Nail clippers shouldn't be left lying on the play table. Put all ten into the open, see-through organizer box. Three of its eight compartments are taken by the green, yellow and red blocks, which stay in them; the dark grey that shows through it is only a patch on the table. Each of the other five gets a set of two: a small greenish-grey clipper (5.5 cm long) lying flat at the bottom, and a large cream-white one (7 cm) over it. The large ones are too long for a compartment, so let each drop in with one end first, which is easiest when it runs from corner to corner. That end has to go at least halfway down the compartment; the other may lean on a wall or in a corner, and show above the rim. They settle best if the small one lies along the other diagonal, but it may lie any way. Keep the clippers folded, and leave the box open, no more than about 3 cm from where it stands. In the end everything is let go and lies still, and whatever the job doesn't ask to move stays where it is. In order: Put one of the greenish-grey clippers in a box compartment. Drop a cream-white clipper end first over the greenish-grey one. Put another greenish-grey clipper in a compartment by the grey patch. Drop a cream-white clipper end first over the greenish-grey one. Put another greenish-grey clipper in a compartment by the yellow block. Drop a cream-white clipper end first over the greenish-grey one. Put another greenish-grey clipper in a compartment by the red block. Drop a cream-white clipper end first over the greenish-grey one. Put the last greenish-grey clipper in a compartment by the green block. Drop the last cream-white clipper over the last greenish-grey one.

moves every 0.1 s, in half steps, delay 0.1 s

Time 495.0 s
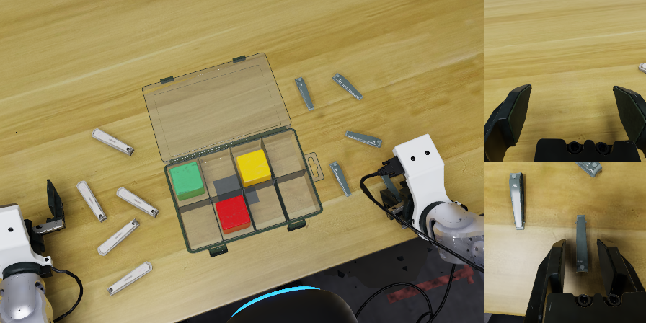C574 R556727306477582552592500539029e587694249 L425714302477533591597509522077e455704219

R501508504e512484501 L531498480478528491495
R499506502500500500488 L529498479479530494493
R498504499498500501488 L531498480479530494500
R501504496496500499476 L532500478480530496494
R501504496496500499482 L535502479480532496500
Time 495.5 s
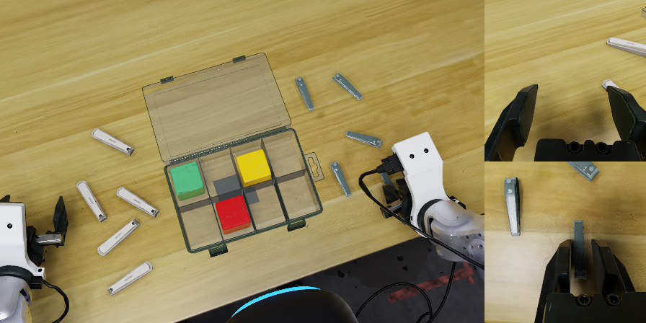C574 R556727307478581554592500538014e589692249 L431714298498549587600507498066e449698217

R501504496498498499491 L533500479482532499493
R501502496498498499491 L533502481480532498495
R501478498500500500491 L531502480482530499493
R498454499502500501491 L528500481481530501495
R484430506511494505491e516466515 L527502481481530501493
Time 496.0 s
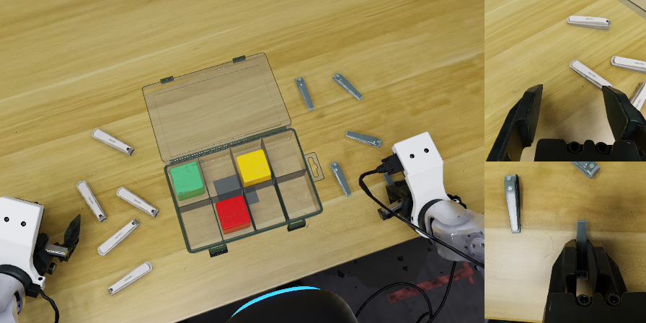C574 R556726307478582552592500538010e589691250 L439714294519562576596505472056e444691217

R467418511517490507491e518460518 L524500482482528503500
R468436509516492509491 L517500486487520500500
R448458514510486509491 L514498487491518503500
R436474521507480504491 L514498489491518503500
R427482520503478503491 L512496489490518505500
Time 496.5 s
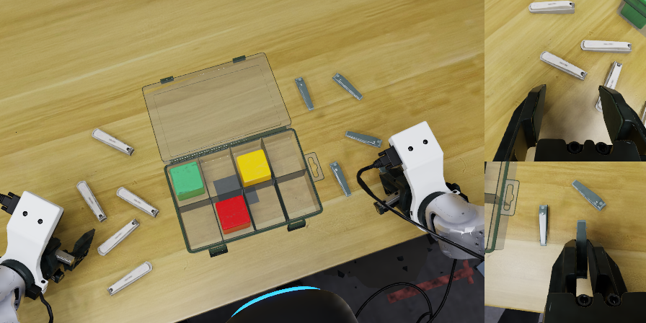C574 R549714309471576558589499546010e590686255 L446715290532570563589501454051e441686218

R431498515499478502491 L512496489490518505492
R426506516498478499491 L512498489489520507492
R430506519499478498491e465496554 L512498489489518507495
R435510516497478497491e462496551 L512500489491518508495
R441510516497482497491 L509500490492516506495
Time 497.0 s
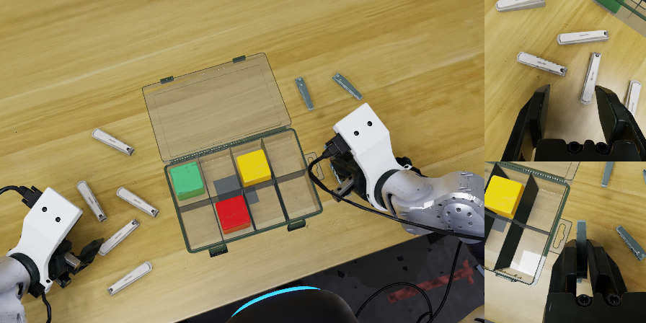C574 R532712313460575552579500561010e583686268 L450716287539577551580500440042e439682220

R445506515499484498491 L508496494494516507500
R456506514501486498491 L504494495496512507500
R473504513501490498491 L499496496496506505500
R478500512502492499491 L499496498499504504500
R478494512502494499491 L498494501499504504500
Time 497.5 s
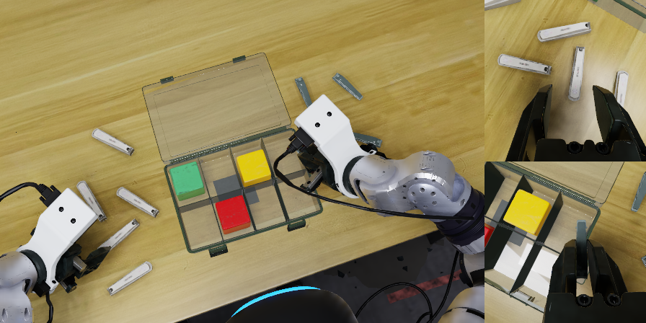C574 R522714315455577546571500570010e577686275 L453717285541580543573498432039e439680221

R476494512502494501491 L498492501499504504500
R480494511502494501491 L495492503501504504500
R482494511 L496494501501502504500
R482492511504496501491 L495492503501502504500
R480490511504494501491e492486512 L495492503501502504500
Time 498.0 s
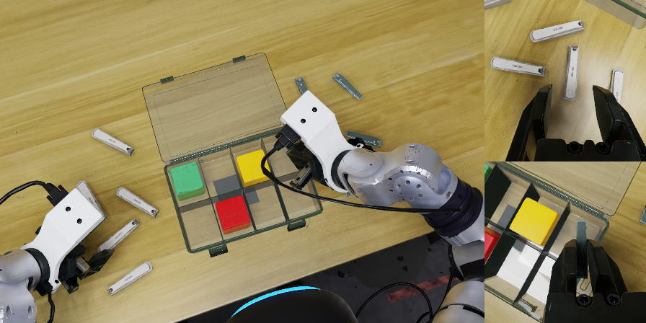C574 R518714316453577543568501573010e574686277 L454717284542582539570498429039e438680222

R485490510504496501491e497486510 L493492502
R489490509 L493494502
R494492507 L493492504
R495488509 L491492503
R495488509 L490492505
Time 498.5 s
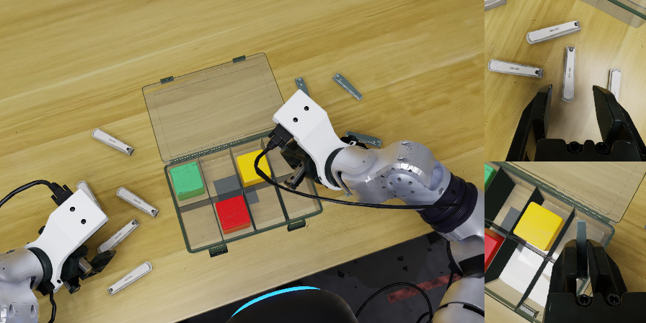C574 R516714316453577542567500575010e573685278 L455717284542582538569498427039e438679222

R495488509 L490492505
R495488509 L490494505
R495488509 L490492505
R495486509 L490492505
R495486509 L490492505
R495486509 L490492505
R495488509 L490492505
R495486509 L490492505
R495486509 L490492505
R495486509 L493494504
R495486509 L495496503
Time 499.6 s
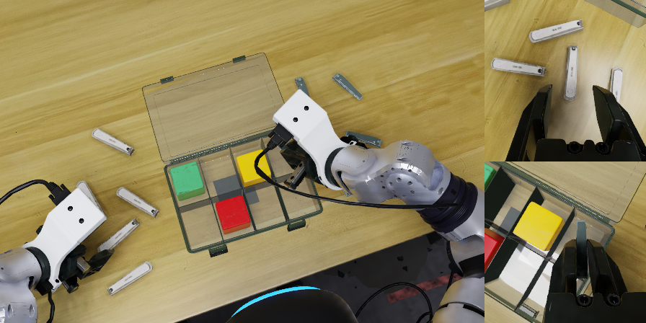C574 R516715316453578542567501575010e573685278 L454716284541582539569499428039e438679222

R495486509 L498496501
R495488509 L498498501
R496490505
R498492506
R497494503
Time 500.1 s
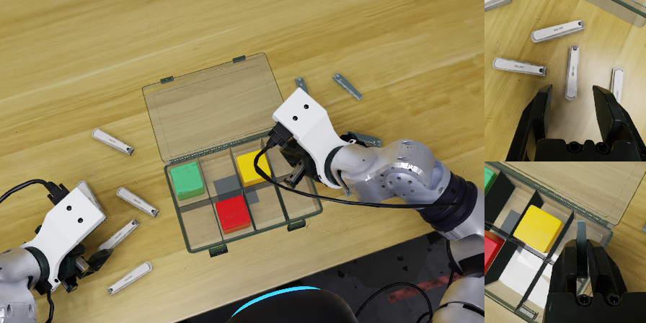C574 R516714317452577543567500575010e573685278 L454716284541582539570499428039e438680223

R497494503
R499494504
R497494503
R497494503
R499494504
R496506505 L512520508500506500500
R494516507503504503491 L525540516498510499500
R494522505 L532552520498510499493
R497522503 L528552517498506499493
R497514503 L521542513
R498508501 L516534511
